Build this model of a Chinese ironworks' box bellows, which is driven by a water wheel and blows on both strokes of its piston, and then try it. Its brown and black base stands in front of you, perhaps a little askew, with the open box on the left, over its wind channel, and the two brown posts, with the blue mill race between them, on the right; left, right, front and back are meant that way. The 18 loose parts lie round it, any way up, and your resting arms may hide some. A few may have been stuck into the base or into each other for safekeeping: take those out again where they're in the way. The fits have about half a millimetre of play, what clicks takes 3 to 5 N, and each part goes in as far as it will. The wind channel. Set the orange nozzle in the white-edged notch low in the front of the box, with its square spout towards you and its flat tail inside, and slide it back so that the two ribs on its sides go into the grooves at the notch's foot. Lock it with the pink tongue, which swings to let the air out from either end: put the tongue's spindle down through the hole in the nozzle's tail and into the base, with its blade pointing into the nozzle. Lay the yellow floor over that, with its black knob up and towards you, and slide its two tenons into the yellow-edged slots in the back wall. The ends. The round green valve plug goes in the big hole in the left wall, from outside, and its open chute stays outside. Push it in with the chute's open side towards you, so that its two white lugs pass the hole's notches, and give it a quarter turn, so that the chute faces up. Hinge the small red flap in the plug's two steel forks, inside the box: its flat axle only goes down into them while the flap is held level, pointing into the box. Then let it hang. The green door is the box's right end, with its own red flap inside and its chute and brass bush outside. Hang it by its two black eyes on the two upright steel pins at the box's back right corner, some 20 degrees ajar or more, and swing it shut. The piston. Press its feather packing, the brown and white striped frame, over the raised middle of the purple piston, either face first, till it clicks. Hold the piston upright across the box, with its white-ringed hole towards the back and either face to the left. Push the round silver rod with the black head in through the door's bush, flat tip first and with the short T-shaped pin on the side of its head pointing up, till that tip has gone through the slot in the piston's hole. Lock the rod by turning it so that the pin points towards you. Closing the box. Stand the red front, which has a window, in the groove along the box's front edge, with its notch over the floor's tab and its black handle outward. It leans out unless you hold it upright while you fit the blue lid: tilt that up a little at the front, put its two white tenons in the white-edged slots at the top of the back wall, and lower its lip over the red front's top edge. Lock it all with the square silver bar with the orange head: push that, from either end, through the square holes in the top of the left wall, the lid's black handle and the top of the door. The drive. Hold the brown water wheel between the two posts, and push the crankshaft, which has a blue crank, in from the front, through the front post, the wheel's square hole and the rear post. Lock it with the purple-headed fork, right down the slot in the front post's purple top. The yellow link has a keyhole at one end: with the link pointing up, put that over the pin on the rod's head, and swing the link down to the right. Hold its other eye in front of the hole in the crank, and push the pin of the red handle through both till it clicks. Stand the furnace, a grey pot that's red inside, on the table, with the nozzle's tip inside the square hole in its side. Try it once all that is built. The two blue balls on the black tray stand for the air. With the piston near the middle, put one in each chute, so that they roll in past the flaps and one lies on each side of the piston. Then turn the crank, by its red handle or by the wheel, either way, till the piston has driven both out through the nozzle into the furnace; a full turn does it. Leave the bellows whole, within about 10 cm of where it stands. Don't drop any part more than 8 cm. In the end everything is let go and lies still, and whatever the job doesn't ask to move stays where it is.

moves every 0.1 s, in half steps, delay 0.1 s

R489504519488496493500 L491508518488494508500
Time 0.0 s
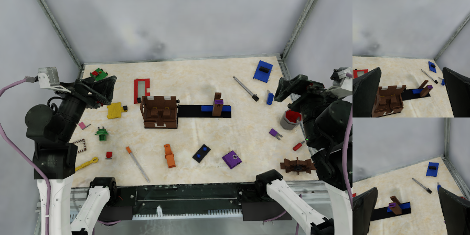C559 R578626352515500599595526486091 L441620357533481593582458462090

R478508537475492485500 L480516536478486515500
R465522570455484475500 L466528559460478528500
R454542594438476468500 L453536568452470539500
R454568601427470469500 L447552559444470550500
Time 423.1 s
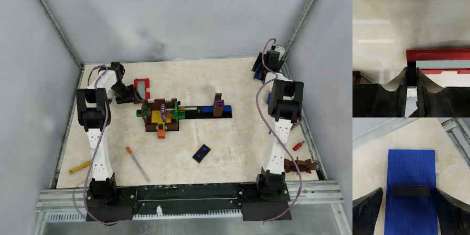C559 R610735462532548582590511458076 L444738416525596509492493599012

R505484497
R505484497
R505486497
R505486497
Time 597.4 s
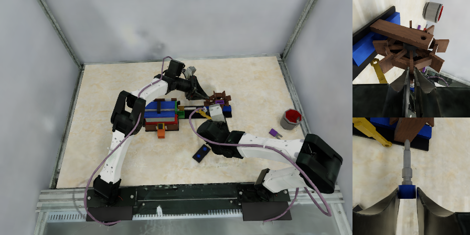C559 R538718365513551585594467505025 L528714402591540500540409504005

R510482529513512496490 L504478500503504492496
R511480526514510497490 L503484501505502496496
R514480524514510497490 L500492500
R515482522514510497490 L496514500501498506496
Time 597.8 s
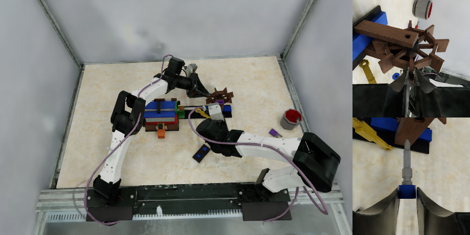C559 R537718367513551585594467505025 L530705402595531497531405500005

R514484520513510496490 L492548502498494514496
R515484517512510497490 L492570506494492519496
R516486514512510497490 L492574506492492520496
R514490511509510496490 L492574506492492520496
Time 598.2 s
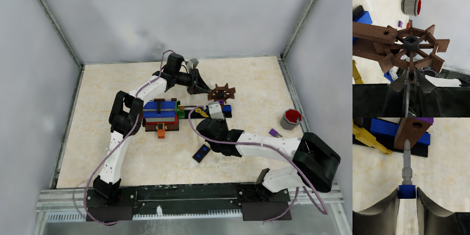C559 R538716368515548586594467502025 L530702402596529497529404497005

R510494506505506497490 L494568505491492518496
R505500502 L494562505492492515496
L496556506493494512496
L497552504492494511496
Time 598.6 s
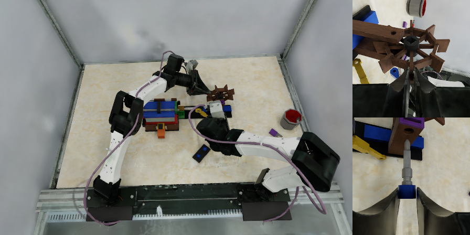C559 R539715369518545587594466499025 L529707402594535498535406500005

L499528503495496504496
hold
L503484501
L503484501
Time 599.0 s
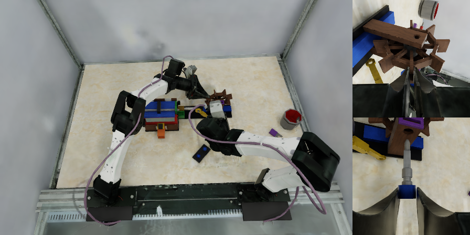C559 R539715369518545587594466498025 L529713402592538499538408503005

L503482501
L503482501
L503482501
L503482501
